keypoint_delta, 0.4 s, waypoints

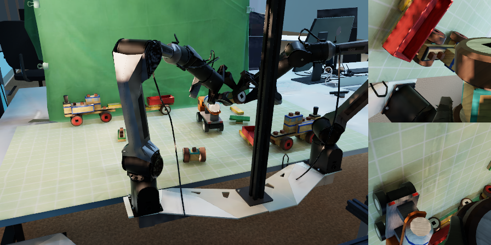R 193 282 978, -66 68 33, -75 -54 -38, 51. L 160 283 995, 71 62 32, 34 -71 62, 54. Camera 499, 0 36 93, 100 0 0

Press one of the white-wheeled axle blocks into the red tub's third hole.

R500500500492493496509506505 L501502500499503496502496501
